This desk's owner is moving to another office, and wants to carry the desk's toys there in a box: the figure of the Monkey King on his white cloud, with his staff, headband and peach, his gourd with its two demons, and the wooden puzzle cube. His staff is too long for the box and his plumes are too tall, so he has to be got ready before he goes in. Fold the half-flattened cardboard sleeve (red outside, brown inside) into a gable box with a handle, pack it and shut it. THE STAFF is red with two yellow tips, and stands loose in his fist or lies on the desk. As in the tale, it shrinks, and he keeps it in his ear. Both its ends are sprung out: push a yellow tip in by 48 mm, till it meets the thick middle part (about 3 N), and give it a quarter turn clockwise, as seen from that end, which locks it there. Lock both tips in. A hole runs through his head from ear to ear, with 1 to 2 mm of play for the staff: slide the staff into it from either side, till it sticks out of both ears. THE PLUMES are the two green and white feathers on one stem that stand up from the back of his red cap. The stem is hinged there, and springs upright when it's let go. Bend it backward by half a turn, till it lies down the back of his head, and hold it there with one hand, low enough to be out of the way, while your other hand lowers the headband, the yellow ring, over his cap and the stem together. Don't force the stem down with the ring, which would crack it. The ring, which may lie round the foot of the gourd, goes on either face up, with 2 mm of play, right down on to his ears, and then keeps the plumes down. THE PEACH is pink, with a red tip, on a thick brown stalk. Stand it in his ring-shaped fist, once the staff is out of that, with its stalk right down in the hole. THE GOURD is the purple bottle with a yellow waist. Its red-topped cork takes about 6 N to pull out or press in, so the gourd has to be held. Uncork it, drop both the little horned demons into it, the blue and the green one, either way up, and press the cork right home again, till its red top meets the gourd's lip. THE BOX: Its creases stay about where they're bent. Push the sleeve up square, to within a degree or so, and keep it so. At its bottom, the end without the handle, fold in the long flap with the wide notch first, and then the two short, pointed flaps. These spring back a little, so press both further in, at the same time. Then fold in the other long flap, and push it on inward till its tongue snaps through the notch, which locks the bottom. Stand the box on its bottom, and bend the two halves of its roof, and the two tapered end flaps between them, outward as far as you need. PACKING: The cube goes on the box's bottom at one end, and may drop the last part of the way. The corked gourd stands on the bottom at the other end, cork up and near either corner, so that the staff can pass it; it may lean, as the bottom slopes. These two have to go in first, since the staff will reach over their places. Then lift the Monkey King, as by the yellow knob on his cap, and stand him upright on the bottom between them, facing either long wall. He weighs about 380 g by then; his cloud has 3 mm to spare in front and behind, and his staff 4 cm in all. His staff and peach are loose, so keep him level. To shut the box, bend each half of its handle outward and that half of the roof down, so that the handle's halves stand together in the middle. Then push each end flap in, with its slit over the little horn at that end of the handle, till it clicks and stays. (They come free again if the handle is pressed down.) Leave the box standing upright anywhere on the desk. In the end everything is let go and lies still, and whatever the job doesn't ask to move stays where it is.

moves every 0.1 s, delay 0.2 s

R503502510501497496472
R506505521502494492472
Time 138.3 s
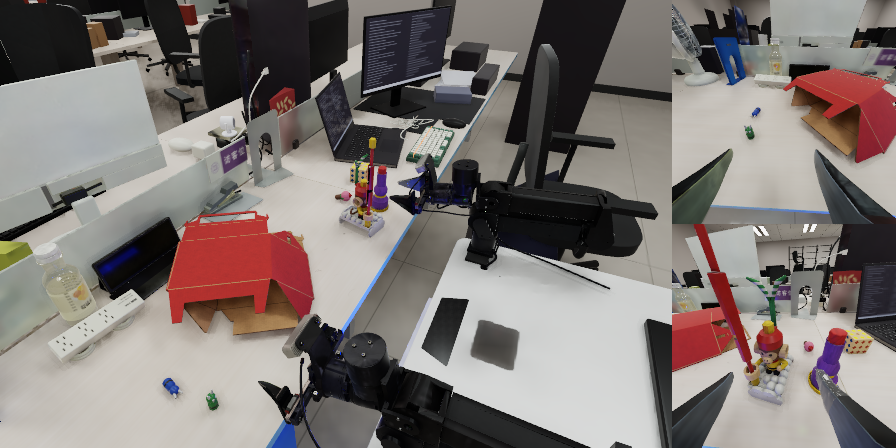C537 R543639477409515539540502592089 L474645348413524542543499590088

R511505532502488491484
R514503538503483493500
R511500540503480500500
R505499540504478506500
R495498527506484508500
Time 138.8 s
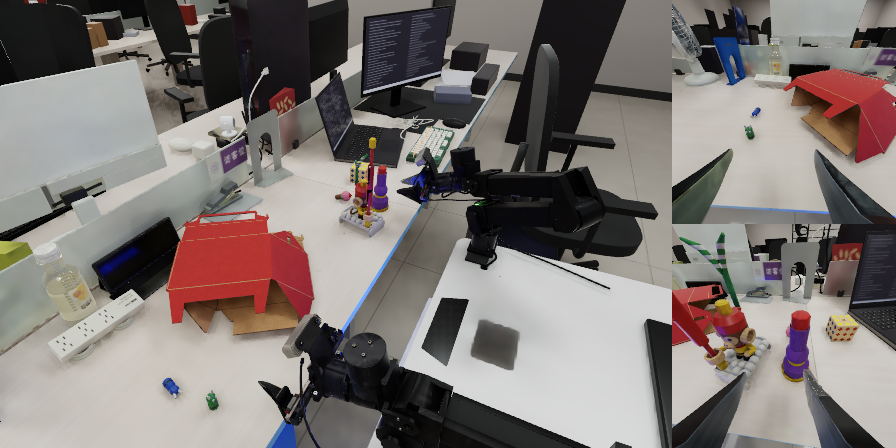C537 R549645494410530532534502594062 L474645348413524542543499590088

R488497514506489508500
R489495503505494506500
R495495500502497503500
R498496498
R499498497
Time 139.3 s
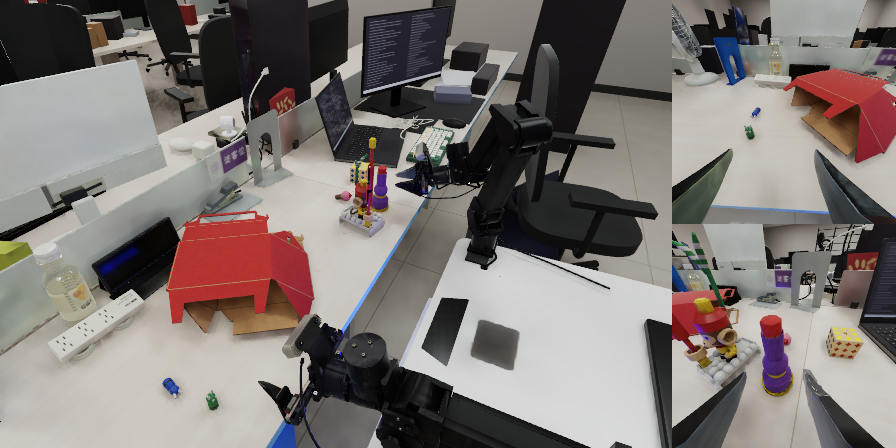C537 R548646505404522518518500598062 L474645348413524542543499590088

R499498497
R499498497
R499499497
R499500498
hold
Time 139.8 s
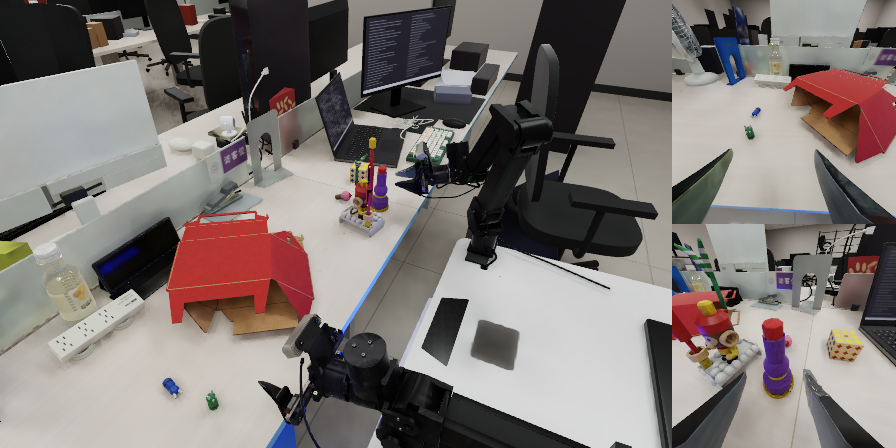C537 R547645504404521517517500598062 L474645348413524542543499590088

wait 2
R491501501
R482503502
R474504506
R470504509
R477502509502502501500
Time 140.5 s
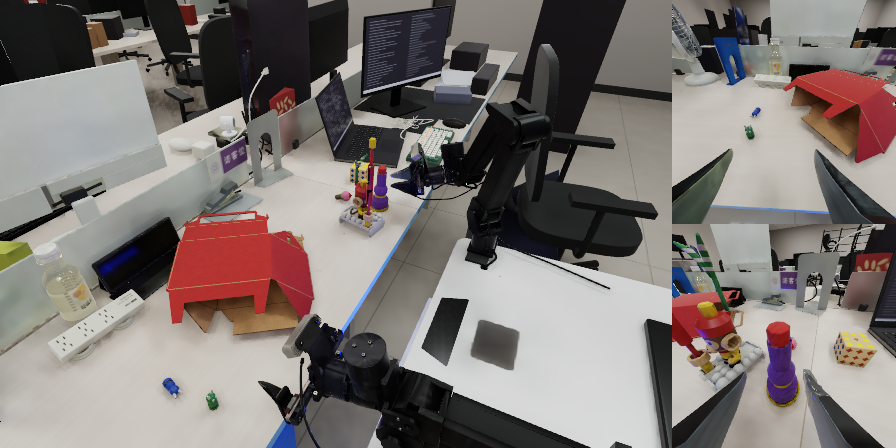C537 R543646503403522514514501599062 L474645348413524542543499590088

R486501508
R494499506
R498499504
R500499503
R500500503
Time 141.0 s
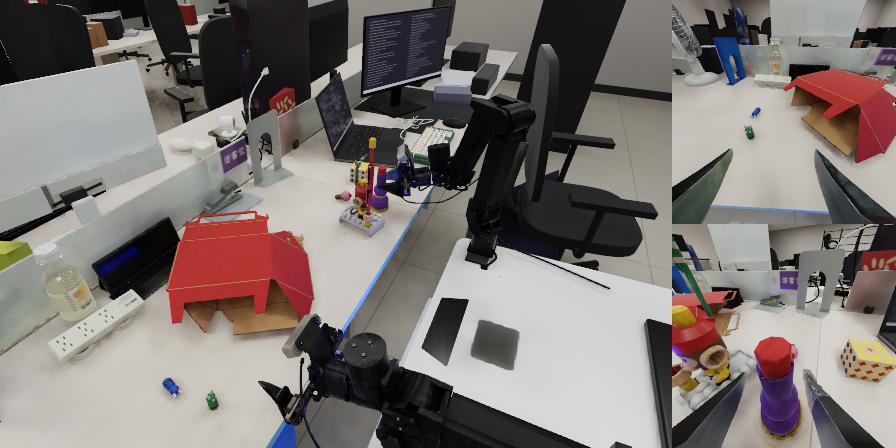C537 R535648505403521514515501599062 L474645348413524542543499590088

R500500503
R500500503
R500500502
hold
hold
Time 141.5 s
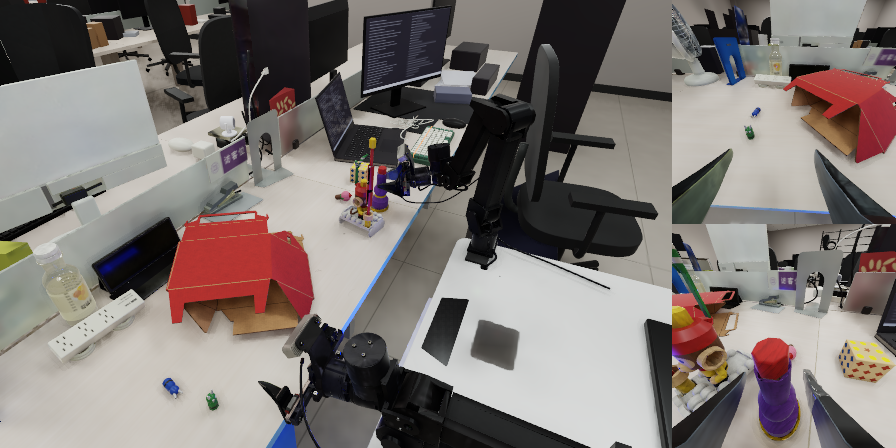C537 R535648505403521515516500599062 L474645348413524542543499590088

R500500500500500500460
R500500500500500500460
R500500500500500500460
R500500500499500500472
R500500500500500500473
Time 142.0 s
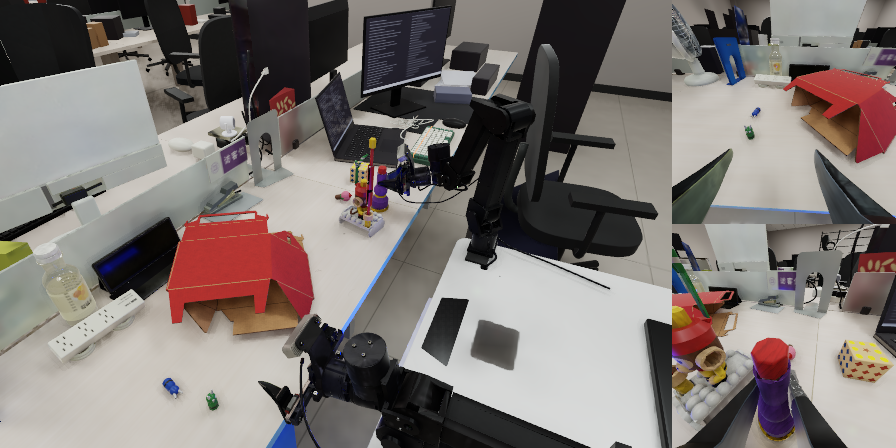C537 R535648506403521516516500599029 L474645348413524542543499590088

R500500500500500500473
hold
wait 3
R500493500 L503496510498507499460
R500486500 L506492520495514498460
R502472500 L512478538492526498469
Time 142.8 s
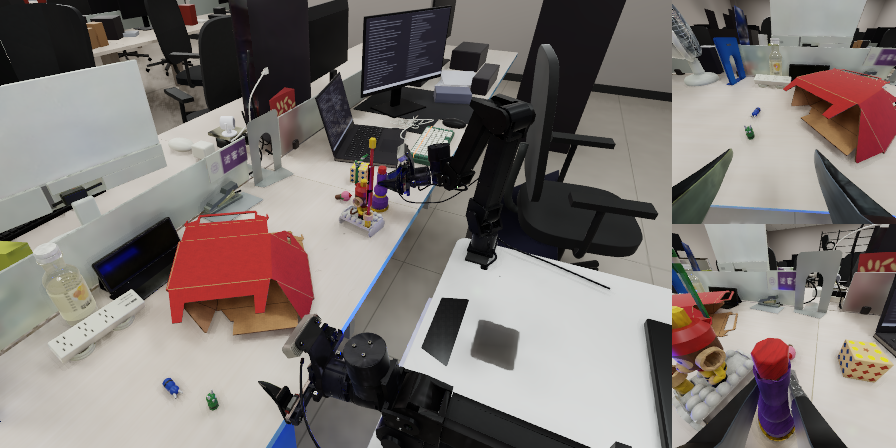C537 R535647506403521516516500599029 L474646348413525543544500590082

R503464499 L515467550490534499488
R512451494499497499490 L518461558490540499500
R520443488498495499490 L519462559490540499500
R519442470497489499490 L520466557489540498500
R513448455497484499490 L521470555488539498500
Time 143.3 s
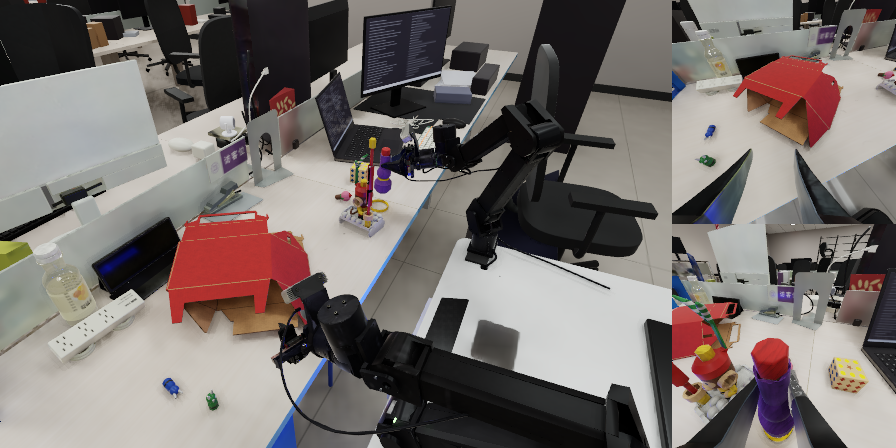C537 R537629506403520516516498599029 L481636367443540572580505560045

R502461440497482499490 L521475551488539498500
R495471433497483499490 L521479548488540497500
R487484430497484499490 L519487541489539497500
R483492434498487500490 L519493534489538496500
R480501443498490500490 L517500524492528497500
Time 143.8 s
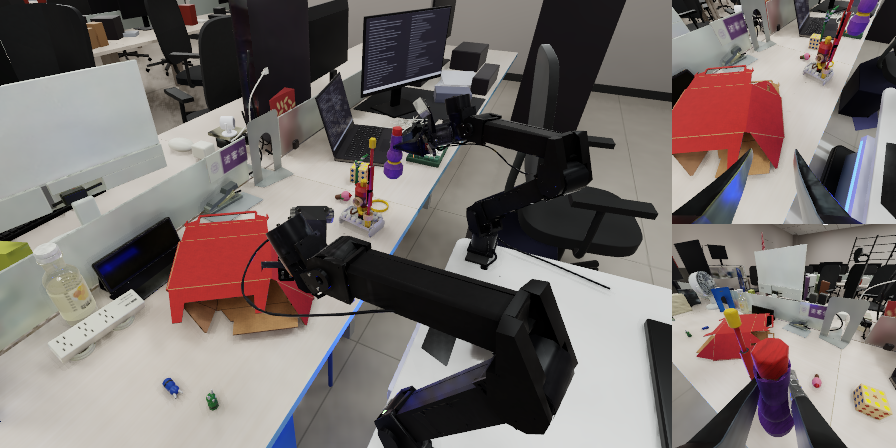C537 R539608482402520492492499600029 L489625392496558582600505502045

R479504451499493500490 L514503517496518499500
R475509451500494500490 L508501508499508500500
R472512447500494501490 L503498504501504500500
R468515446500494502490 L501496502
R465517448500494502490 L501496502
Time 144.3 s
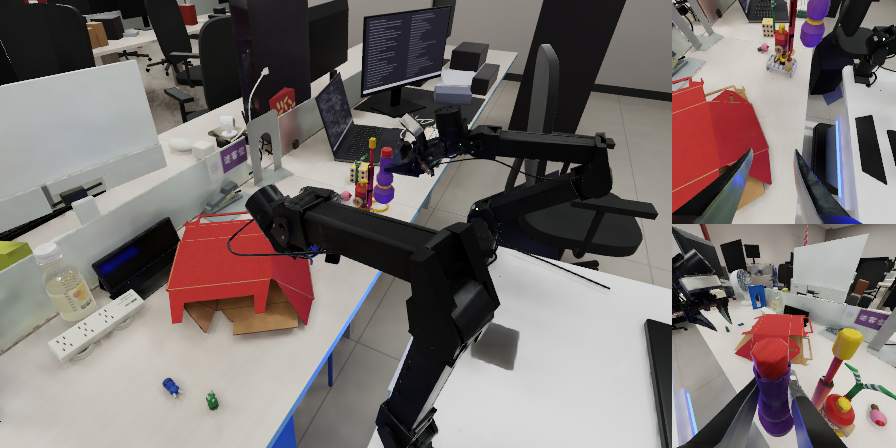C537 R529611453406522472472500596029 L494626401523566572595499470045

R464519450500494503490 L501496501
R463519450499494505490 L501496501
R462521451499493505490 L501496501
R460521451499493506490 L501497500
R460522456499493506490
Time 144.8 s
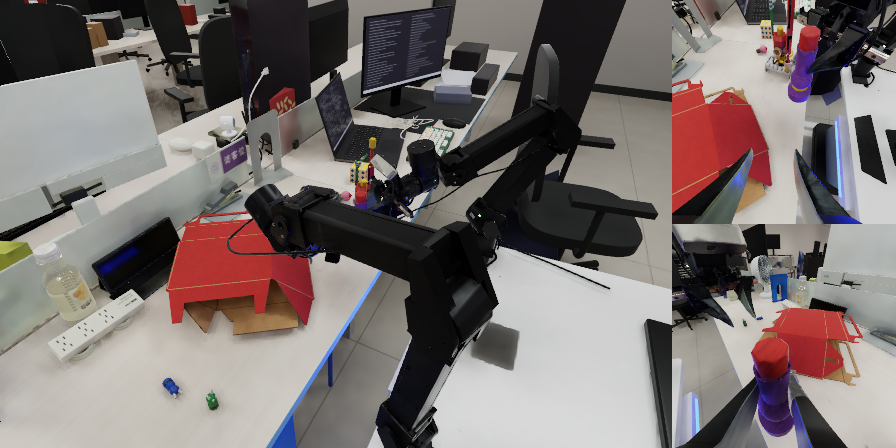C537 R512626426412526459458501591029 L495625401524565572595499469045

R461522460498493506490
R470515472498495506490
R480507480498496505490
R489496490498498505490
R495493496499499504490
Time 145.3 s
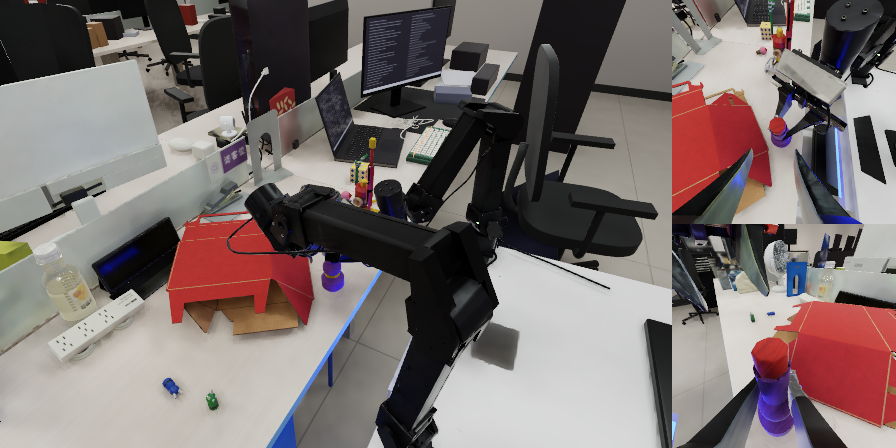C537 R497642409417525450449501586029 L495625402524565572595499468045

R498492498499499503490
R499493498499499503490
R499493498499499503490
R499494499
R499496499
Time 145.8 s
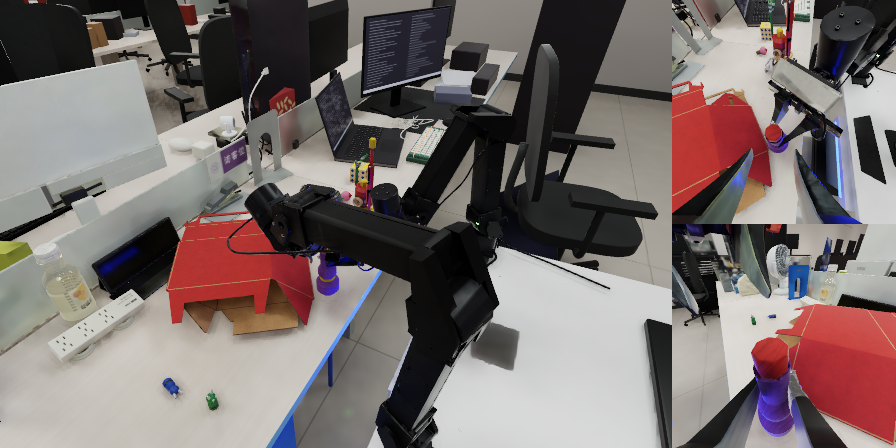C537 R495642407417523449448500585029 L495624401524565572595500468045

R499497500
hold
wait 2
L501505506
L502510513
L503516519
